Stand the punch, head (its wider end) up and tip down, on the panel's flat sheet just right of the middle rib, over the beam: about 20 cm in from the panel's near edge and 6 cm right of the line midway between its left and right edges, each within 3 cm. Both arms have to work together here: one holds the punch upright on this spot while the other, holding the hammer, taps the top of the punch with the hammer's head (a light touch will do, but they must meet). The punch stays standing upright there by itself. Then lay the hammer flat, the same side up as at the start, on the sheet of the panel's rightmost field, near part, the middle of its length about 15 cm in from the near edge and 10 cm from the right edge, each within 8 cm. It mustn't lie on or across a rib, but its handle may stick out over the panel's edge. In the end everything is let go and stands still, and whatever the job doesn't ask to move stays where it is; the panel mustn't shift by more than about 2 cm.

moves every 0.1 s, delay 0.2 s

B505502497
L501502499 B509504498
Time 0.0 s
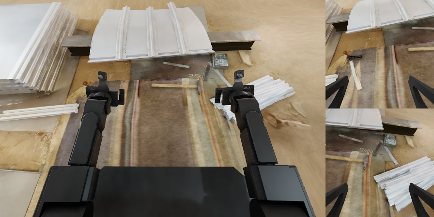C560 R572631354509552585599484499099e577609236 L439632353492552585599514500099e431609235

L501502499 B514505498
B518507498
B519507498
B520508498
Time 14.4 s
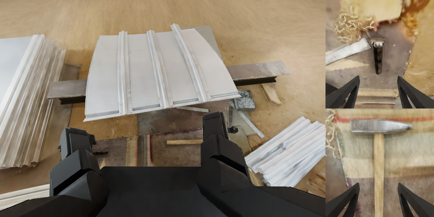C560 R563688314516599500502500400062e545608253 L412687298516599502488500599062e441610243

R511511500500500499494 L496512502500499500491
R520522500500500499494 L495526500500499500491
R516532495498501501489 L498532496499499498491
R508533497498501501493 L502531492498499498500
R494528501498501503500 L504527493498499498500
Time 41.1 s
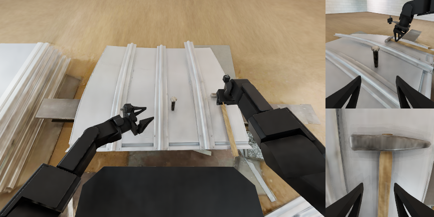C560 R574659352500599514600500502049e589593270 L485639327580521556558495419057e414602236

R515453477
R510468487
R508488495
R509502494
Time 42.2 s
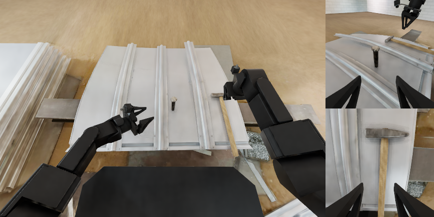C560 R576642346500599516600499502049e594595261 L485639327580521556558495419057e414602236

R505501498
hold
hold
hold
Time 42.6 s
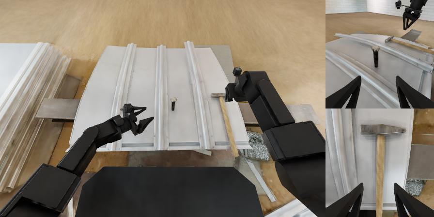C560 R578643345501599516600499501049e595595260 L485639327580521556558495419057e414602236

hold
hold
hold
hold
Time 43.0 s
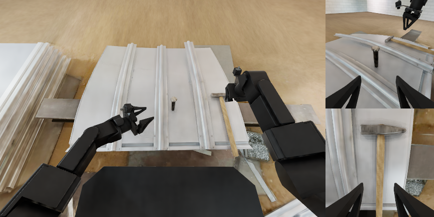C560 R578643345501599516600499501049e595595260 L485639327580521556558495419057e414602236

hold
hold
hold
hold
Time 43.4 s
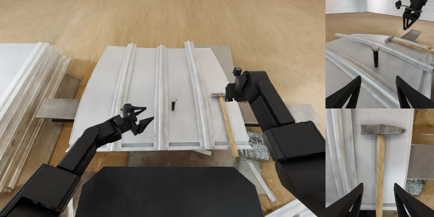C560 R578643345501599516600499501049e595595260 L485639327580521556558495419057e414602236

hold
hold
hold
hold
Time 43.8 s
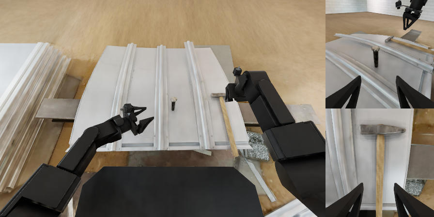C560 R578643345501599516600499501049e595595260 L485639327580521556558495419057e414602236

done
